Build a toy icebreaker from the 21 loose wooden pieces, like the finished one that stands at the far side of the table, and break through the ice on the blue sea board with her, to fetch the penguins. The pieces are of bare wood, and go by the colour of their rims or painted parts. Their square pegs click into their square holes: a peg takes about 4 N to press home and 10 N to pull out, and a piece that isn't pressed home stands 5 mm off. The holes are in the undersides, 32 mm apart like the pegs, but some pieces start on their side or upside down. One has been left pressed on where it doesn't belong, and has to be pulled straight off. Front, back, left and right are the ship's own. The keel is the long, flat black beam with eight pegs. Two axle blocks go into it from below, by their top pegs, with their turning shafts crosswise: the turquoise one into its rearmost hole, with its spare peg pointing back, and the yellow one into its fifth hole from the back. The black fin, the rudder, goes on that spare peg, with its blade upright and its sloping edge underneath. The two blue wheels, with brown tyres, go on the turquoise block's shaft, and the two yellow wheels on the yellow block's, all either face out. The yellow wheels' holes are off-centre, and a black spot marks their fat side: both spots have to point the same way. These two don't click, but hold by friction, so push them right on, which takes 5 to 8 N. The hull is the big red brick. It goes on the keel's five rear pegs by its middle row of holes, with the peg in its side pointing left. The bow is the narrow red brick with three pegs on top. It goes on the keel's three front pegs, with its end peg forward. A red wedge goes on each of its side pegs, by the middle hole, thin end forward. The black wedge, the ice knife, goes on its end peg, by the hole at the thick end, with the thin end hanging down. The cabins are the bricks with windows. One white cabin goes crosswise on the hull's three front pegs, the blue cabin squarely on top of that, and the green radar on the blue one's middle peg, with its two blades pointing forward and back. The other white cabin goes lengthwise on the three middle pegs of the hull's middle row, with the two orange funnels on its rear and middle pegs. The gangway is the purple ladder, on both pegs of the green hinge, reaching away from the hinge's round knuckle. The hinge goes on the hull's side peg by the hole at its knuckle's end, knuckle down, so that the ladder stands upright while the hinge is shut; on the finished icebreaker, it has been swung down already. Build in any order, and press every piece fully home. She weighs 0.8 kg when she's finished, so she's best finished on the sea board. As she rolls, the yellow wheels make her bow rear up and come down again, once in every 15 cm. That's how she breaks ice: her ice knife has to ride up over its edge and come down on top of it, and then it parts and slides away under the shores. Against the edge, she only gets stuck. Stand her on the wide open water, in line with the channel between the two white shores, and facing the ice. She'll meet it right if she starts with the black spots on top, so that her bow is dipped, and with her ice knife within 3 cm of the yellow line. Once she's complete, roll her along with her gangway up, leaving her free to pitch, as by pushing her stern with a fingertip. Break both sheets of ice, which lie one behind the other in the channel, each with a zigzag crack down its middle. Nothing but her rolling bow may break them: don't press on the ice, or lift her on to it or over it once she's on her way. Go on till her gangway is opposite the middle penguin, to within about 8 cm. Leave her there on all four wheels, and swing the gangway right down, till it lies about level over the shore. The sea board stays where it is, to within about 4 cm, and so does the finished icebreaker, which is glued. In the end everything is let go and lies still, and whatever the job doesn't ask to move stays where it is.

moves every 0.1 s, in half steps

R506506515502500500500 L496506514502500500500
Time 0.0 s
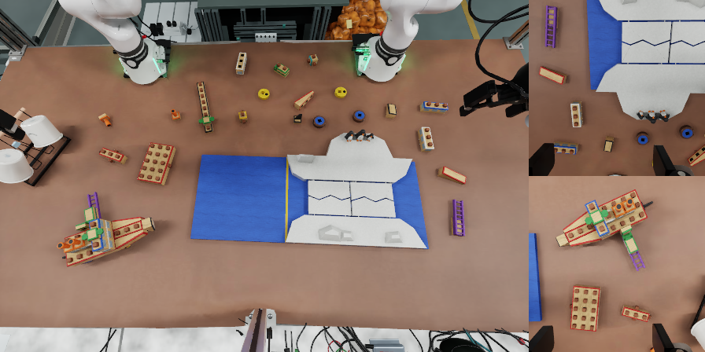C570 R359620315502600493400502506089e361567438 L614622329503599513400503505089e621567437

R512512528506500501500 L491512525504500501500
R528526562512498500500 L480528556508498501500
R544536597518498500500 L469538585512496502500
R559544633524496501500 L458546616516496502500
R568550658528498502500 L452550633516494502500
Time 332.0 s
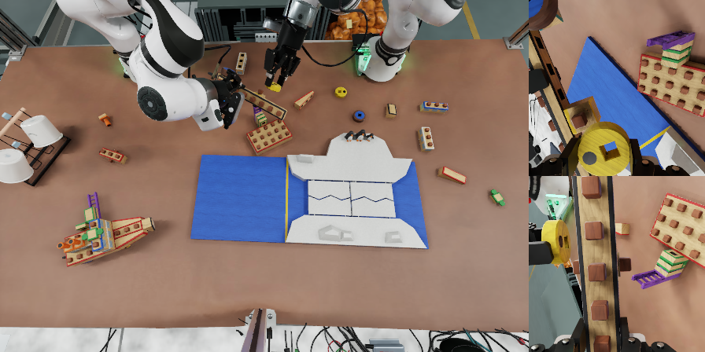C570 R477670384542567561461574445032e377573425 L502667386464574442568563539049e619564461

L522488505495500505490
L520488505
L516490504
L510492503
L502496502
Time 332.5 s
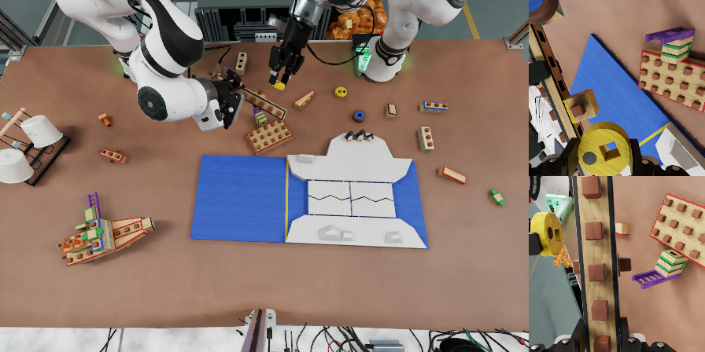C570 R477670384542567561461574445032e377573425 L505666386463572441566565537049e622564464

hold
L494504499
L492504499
L494504499
L494504499
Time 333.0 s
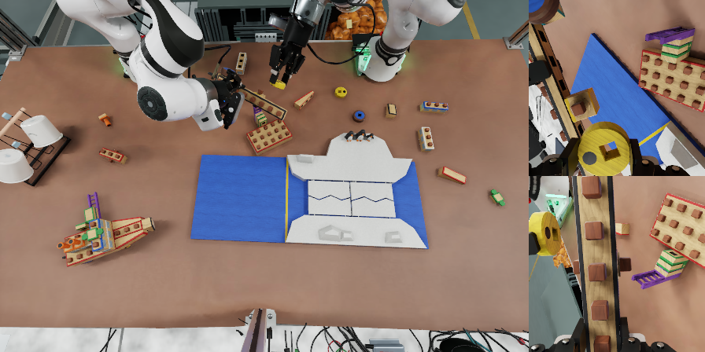C570 R477670384542567561461574445032e377573425 L505665386463571441566565537049e622564464

L494504499
L494504497
L494504497
L494504497
L478498497
L462494495
L439488492500502498490
L423486488
L432498483
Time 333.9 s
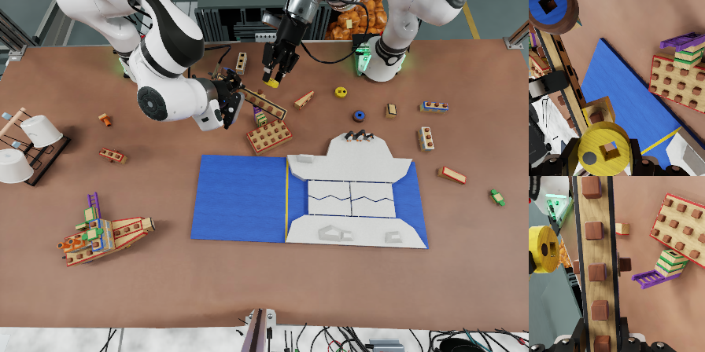C570 R477670384542567561461574445032e377573425 L500663386461570441566566536049e620564463

L444512480501498494490
L466516485503498494490
L479514489501498494490
L489506492
L495500495
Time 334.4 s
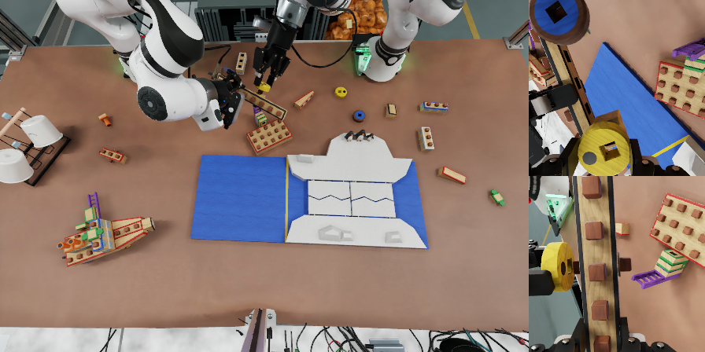C570 R477670384542567561461574445032e377573425 L493665384462572441566565537049e614565457

L497496496
L498496498
hold
hold
hold
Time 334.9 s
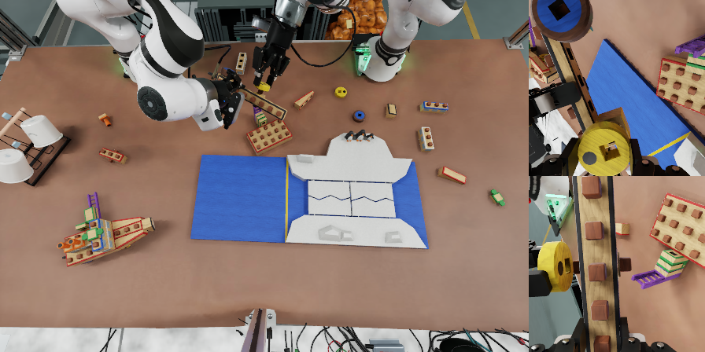C570 R477670384542567561461574445032e377573425 L493664383463571440567565536049e613565457

L498504502
L500504500
hold
hold
hold
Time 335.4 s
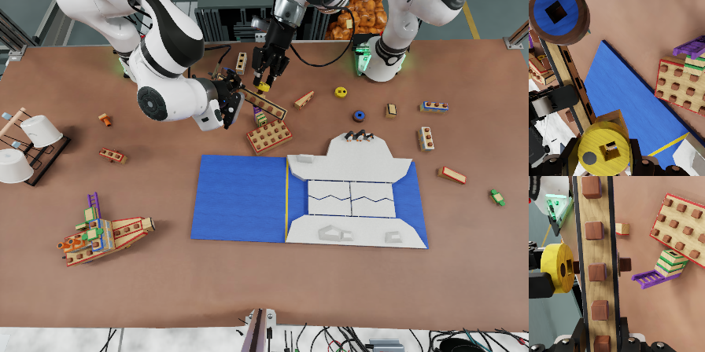C570 R477670384542567561461574445032e377573425 L493665384464572440567564536049e613565457

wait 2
L501502496
L499504496
L497506494
L495508493502500502490
L493508493
L493508491
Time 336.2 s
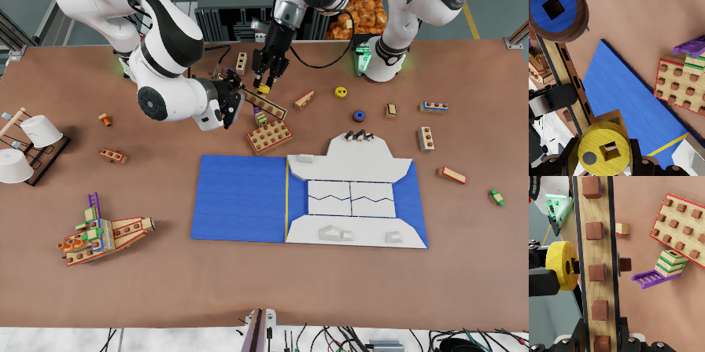C570 R477670384542567561461574445032e377573425 L493666383464572441567564537049e612565456

L491508493
L491508491
L493508493
L497506494
L497504496
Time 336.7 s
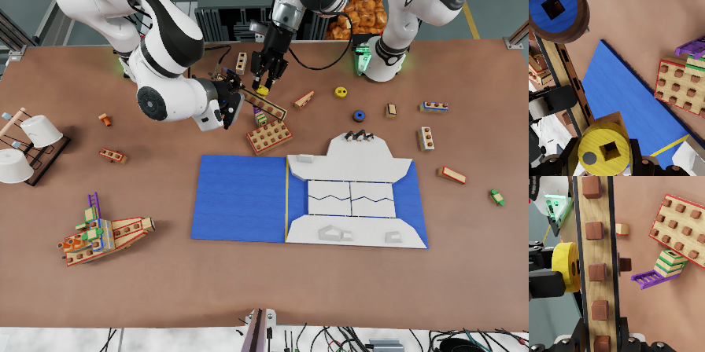C570 R477670384542567561461574445032e377573425 L492666382464573441567564538049e611565455

L498504498
L498504498
L498504498
L498504498
L498504498
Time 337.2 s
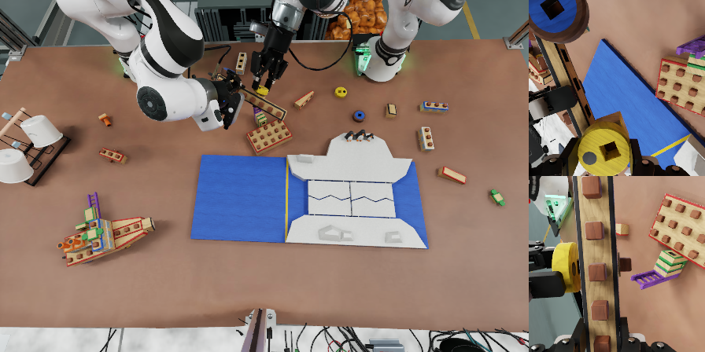C570 R477670384542567561461574445032e377573425 L492666382464572440567564537049e611565455

hold
hold
R501498504
R501498504
R501498504
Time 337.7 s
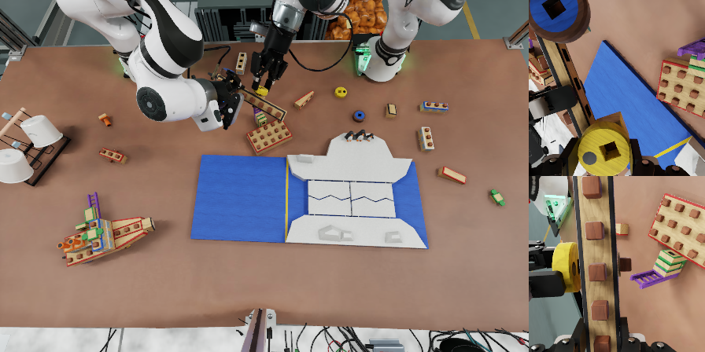C570 R476670384542567561461574445032e377573425 L492667382463572441566565537049e611565454

R501498504
R501498504 L499508494
R501498504 L495514489
R501496504 L490520483
R502496502 L489526476
R502496502 L487528474
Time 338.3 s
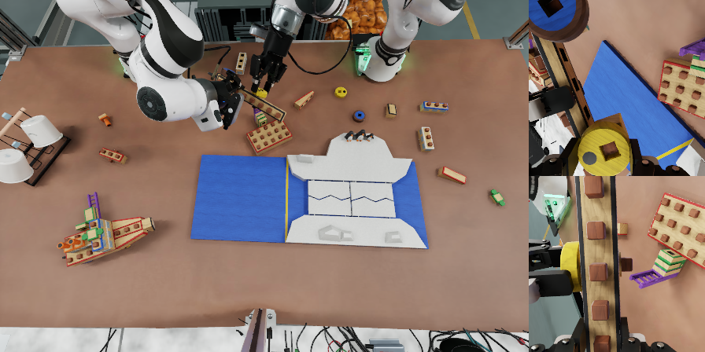C570 R476670384541568561461574445032e377573425 L491668380462571441566565536049e609565453

R502496502 L487528474
R507492507 L491522479
R509490509 L494520481
R513488510 L496518483
R515486512 L498516486
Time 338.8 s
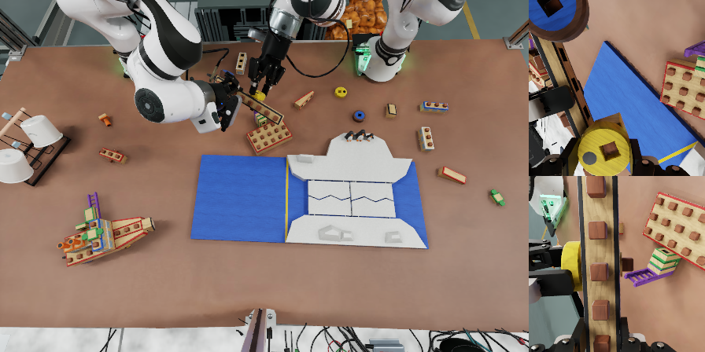C570 R475671383541568560460573445032e377573425 L490670379462571441566566536049e608566451

R515486512 L506502497
R515486512 L513486510
R515486512 L513486510
R515486512 L513486510
R515486512 L513486510501500496514
R515486512 L513486510499500496509
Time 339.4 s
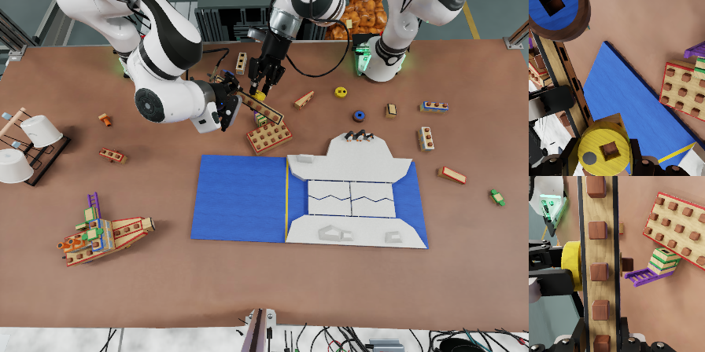C570 R475671383541568561460573445032e377573425 L490670379462572441566565537051e608566451

R515486512 L513486510499500496509
R511490508 L513486510
R499500492 L513486510
R494504487 L511484508
R493506489 L509486507
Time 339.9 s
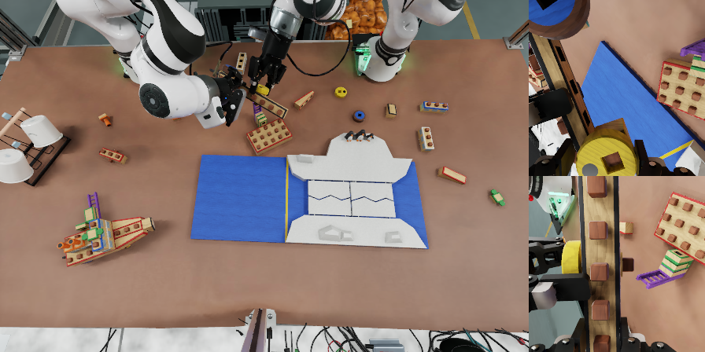C570 R478669386541567562462574445031e377573426 L490669380463572442567564537057e609566452

R491508489 L507488507
R491508489 L507492505
R493508491 L506498503
R495508495 L504504501
R498506498 L502506498
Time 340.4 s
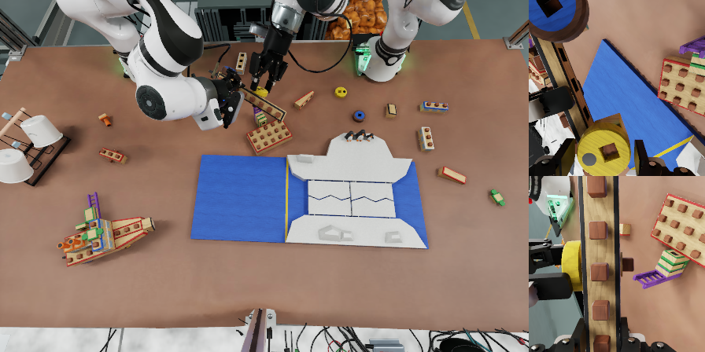C570 R477669384542567561461574445031e377573426 L491667381463572441567565536057e610565454

R500506500 L500506498
R500506502 L498504498
R500506500 L496504497
R500504500 L496504497
L496504497
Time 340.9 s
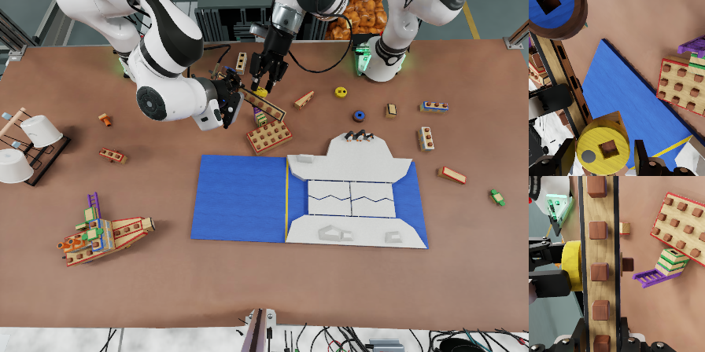C570 R476669385542567561461574446031e377573426 L492667381463572441567565537057e610565454

L496504497
L496504497
L496504497
L496504497
L496504497
L496504497
L496504497
L496502497
L496502499
L496500499
L494498499
L494498499
L494496499
L496498499
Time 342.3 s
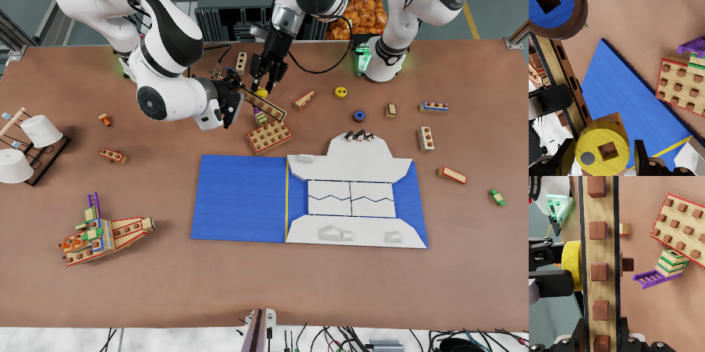C570 R477669385542567561461574445031e377573426 L492668381464572441567564537057e610565453

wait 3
L505488511
L511474522
L524458535
L536440547
L564452547504494497520
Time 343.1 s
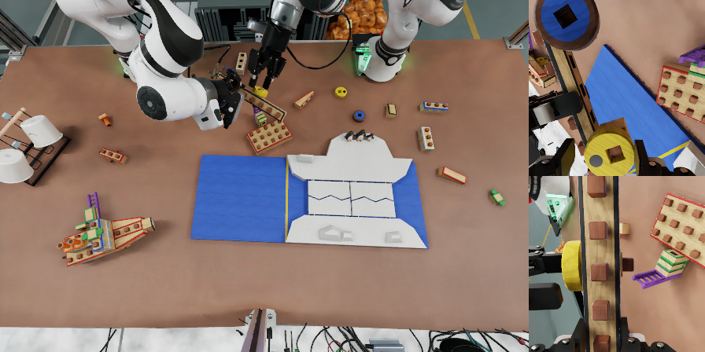C570 R477670385542567561461574445031e377573426 L490665384463573443566564539058e612565455

L593474545511488493520
L632516536524474487518
L660550529532466484505
L669570522537460483500
L665576522537460483500
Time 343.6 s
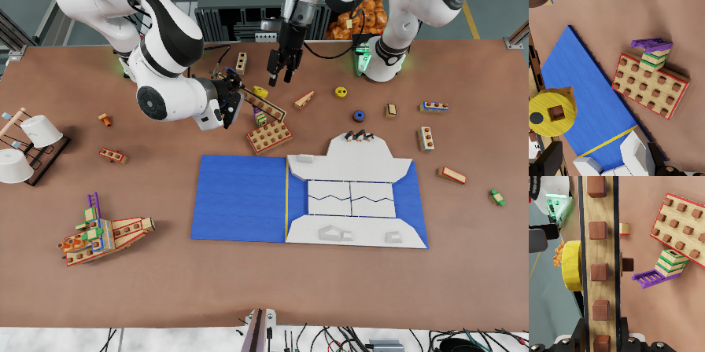C570 R476670385542567561461574445031e377573426 L507669388477583450561553559077e620564461

L663580522537456479500
L660582523539452477500
R502500502497496496490 L648576524535454478500
R503500504491492491490 L634568522529460480500
R505498509480482481490 L608554520522468483500
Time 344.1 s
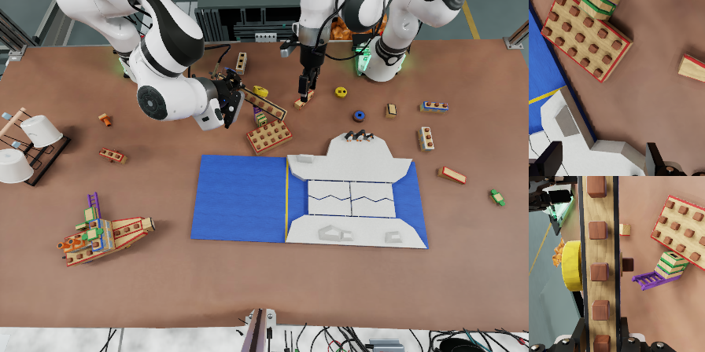C570 R477670384542568561465574442031e377573426 L534686389504595468542528586077e622564461

R506496515469474476490 L590546518518472486500
R505494523456464468490 L592550518518470484500
R504490529446458463490 L605560518521464481500
R501488534441454462490 L630576521524456473500
R499486536439452462490 L648588524524448469500
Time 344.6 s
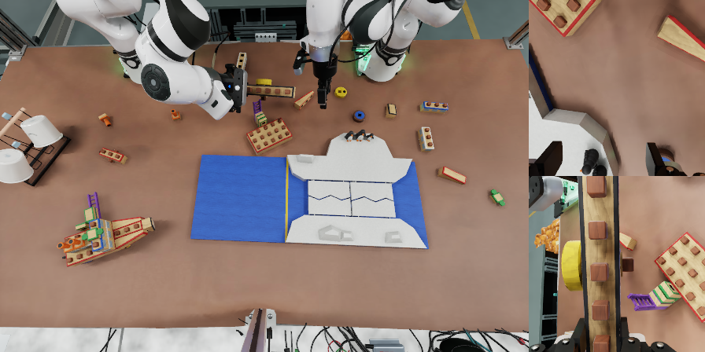C570 R480670386543574552498558419031e377571432 L552696391522596481525514596077e620564458

R499484538439450462490 L658596529523446465500
R501484538439450462490 L661596533521446464500
R503484537438448464490 L643586535517452466500
R505486535438448466490 L626574535512458469500
R505484535438446468490 L597552529509470475500
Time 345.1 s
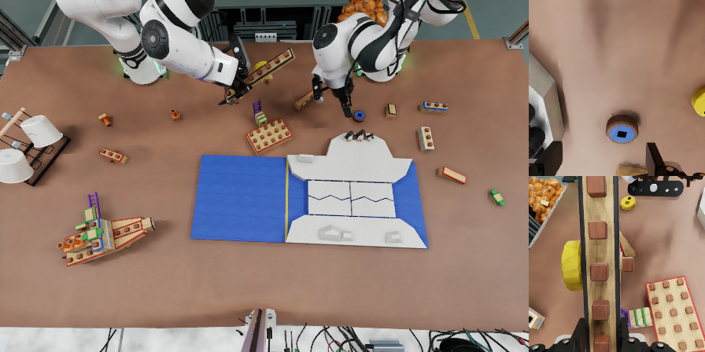C570 R482669391544581539536524410031e376567445 L576710394542591499497502600077e613565450

R505484535437446470490 L573536524507478481500
R503482535437444471490 L550518515504488486500
R504482533437444473490 L533504508501494492500
R504482533437442475490 L524496505
R504482531436442477490 L520494503
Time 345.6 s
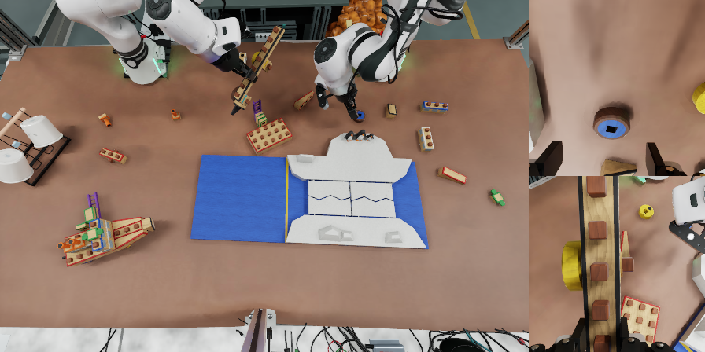C570 R486667396546586521572478434031e373566459 L582715397548587506488500599077e609566445

R502482531440444480490 L520494503
R500482528442448482490 L520494503
R499482526449456487490 L518494502
R497482522455462488490 L514494504
R496484518467472492490 L507496505
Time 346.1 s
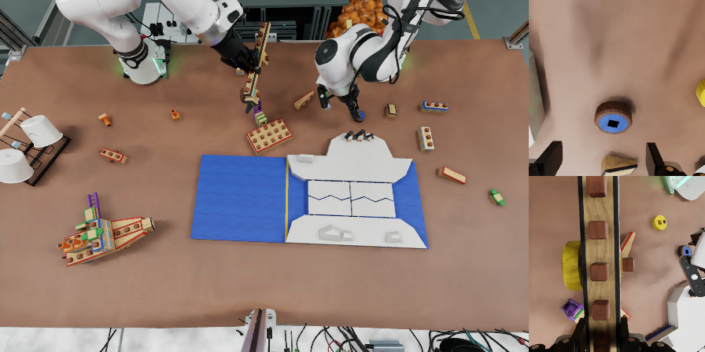C570 R488666400548588508585456472031e371566467 L585715396550586507487500599077e609566445

R492484511477480493490 L503496506
R491486507487490494490 L501496506
R490488503493496495490 L501496504
R492488501495500495490 L500496502
R492488503497502496490 L500496500
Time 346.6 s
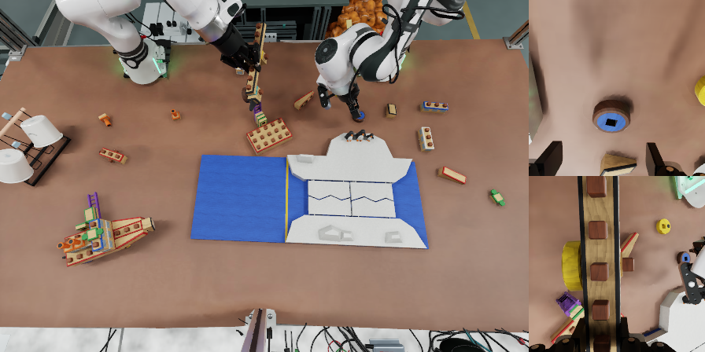C570 R488666401548588505587454482031e370566469 L585715397550586506488500599077e610566445

R492488503
R491488505
R494490503
R494494501
R498496500
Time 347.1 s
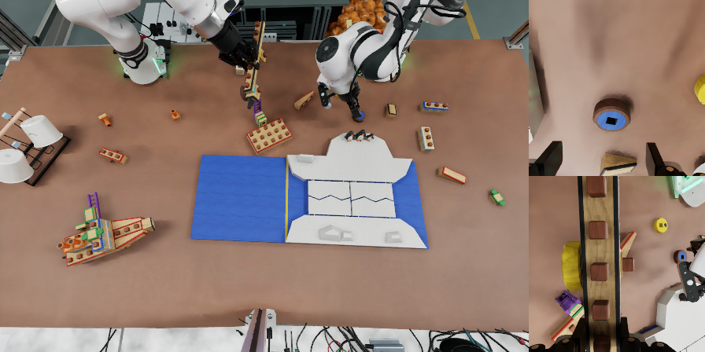C570 R487664402549587503586452482031e368566472 L585714397550587506488500599077e611566446

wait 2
R504504499
R504504499
R504504501
R504504501
R504504501
R504504499
R504504499
R504502499
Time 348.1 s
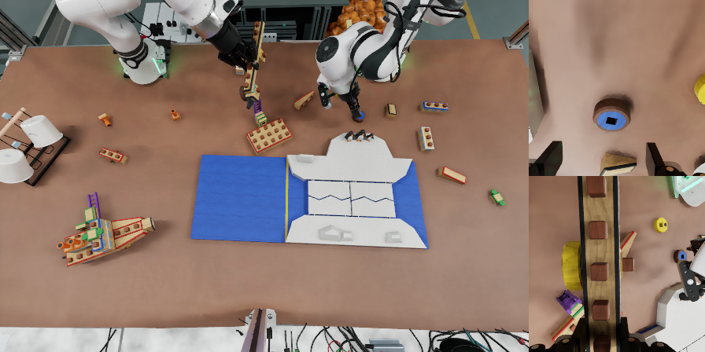C570 R486664402549587504586452482031e368566472 L585714397550587506488500599077e611566446

R504500499
R504498499
R504496499
R504496499
R504496499
R502498498
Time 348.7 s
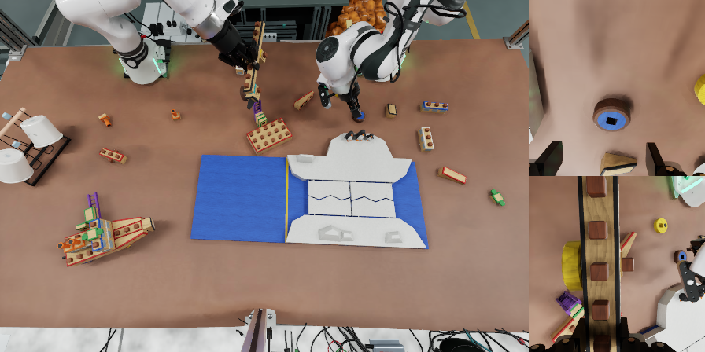C570 R487665402550587504586452482031e368566472 L585714397550587506488500599077e611566446

hold
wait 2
L506516503500506500500
L511532506500510500500
L521552511500514500500
L526562514502514498500
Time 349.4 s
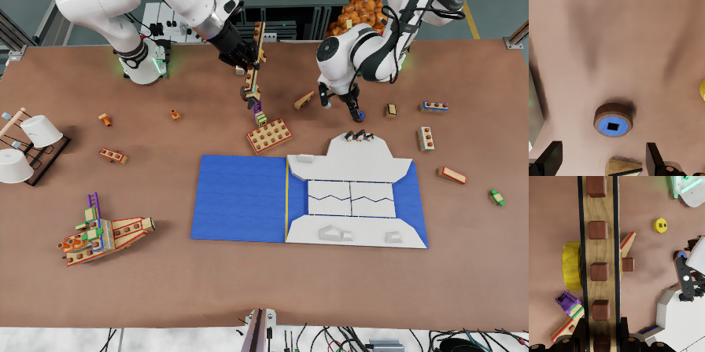C570 R487665401550587504586452482031e368566471 L586718397549587502494501600077e609566445

L527560512502512498500
L525552507502508498500
L522544503
L520536501
L516528500
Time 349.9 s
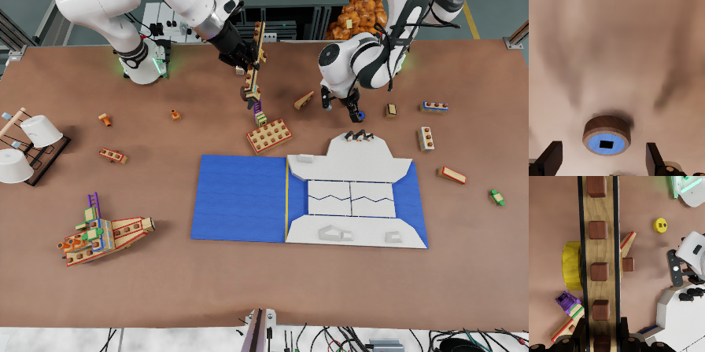C570 R487665401550587504586452481031e368566471 L590727399550587500500500600077e605568440

L514520500
L512518500
L512518500
L514520500
L516522500
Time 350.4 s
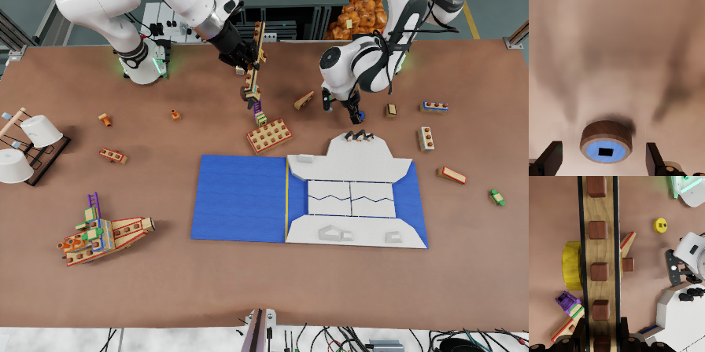C570 R487665401550587504586452482031e368566471 L591730399550587500500500600077e604569438

L512516500
L510512501
L506506501
L504504499
L504504499
L504504499
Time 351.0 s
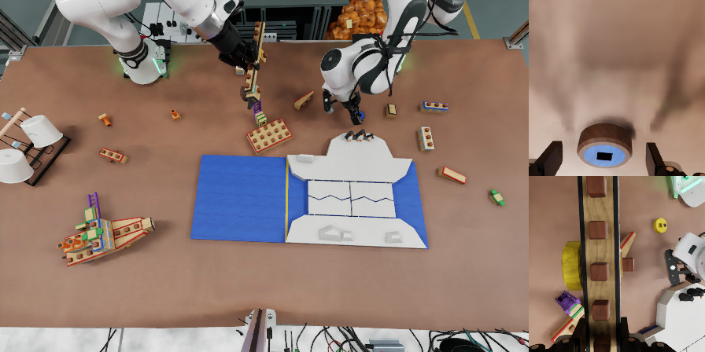C570 R487665401550587504586452482031e368566471 L592731399550587500500500600077e603570436

L504504499
L504502501
hold
hold
hold
hold
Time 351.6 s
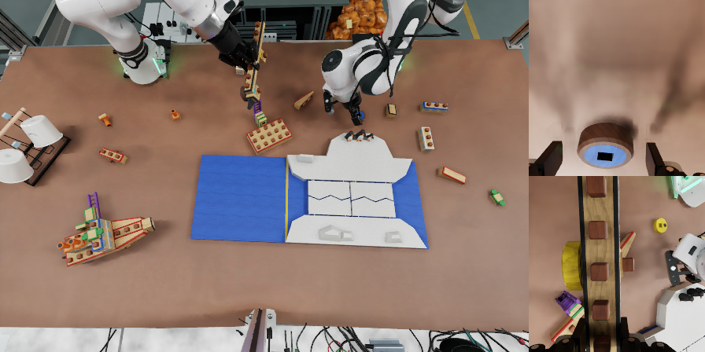C570 R487665401550587504586452482031e368566471 L593732399550587501499500600077e603570436

L498500502500502500460
L498500502500502500460
L498500502500500500460
L498500502500500500460
L498500502500500500460
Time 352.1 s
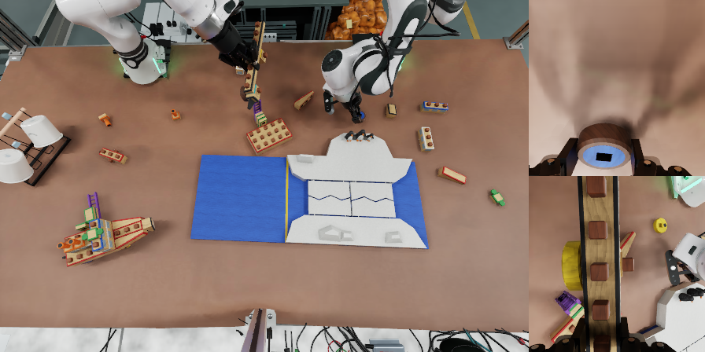C570 R487665401550587504586452482031e368566471 L593732399550587501499500600051e603570436

L498500502500500500460
L498500502500500500460
L500500502
L500500502
L500500502
L498500500
L498498500
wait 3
L498482500
L498464500
L471432490501502508490
L446402483502504516490
L403380469506508531490
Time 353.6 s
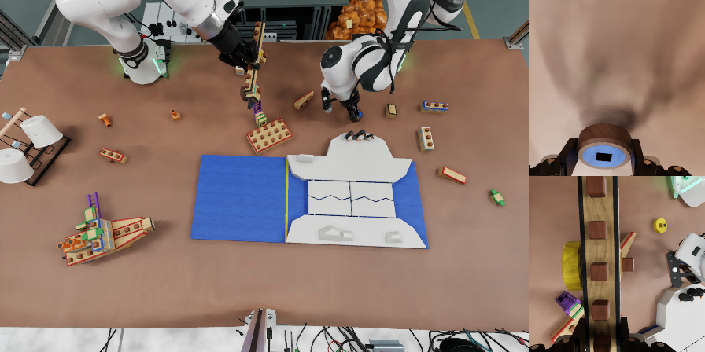C570 R487665401550587504586452482032e368566471 L588727398546589501499499600051e606568440

L372368459507510541490
L352366458508514547490
L343372463508514549490
L350384472508516547490
L358394477508514545490
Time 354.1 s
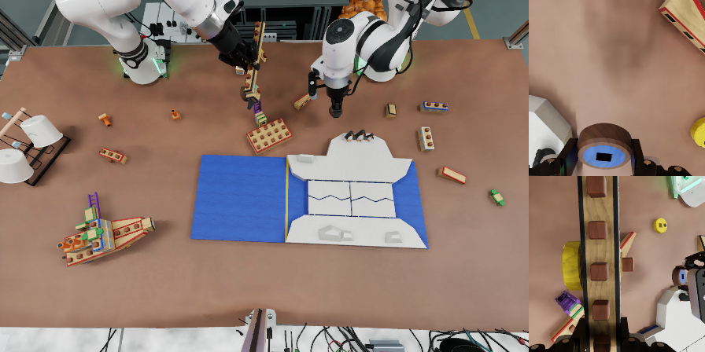C570 R487665401550587504586452482032e368566471 L560707390517598501506498600051e616565451

L384412480509514540490
L403426483507512535490
L431438491506510531490
L447444501504508529490
L442440498504508531490
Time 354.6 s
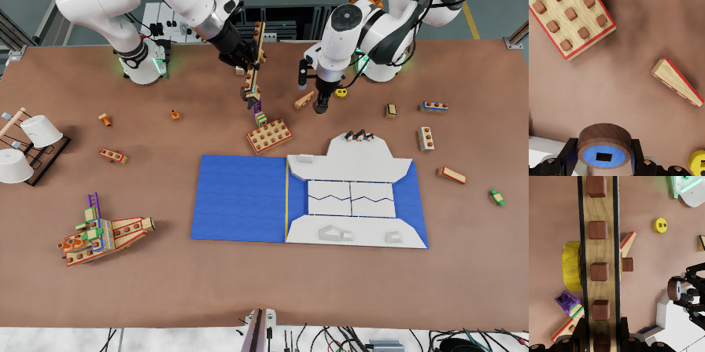C570 R487665401550587504586452482032e368566471 L544697388499600504511496599051e618564453

L426430494504510533490
L393412484502512543490
L366398474503514551490
L349388468503516555490
L343386465501516557490
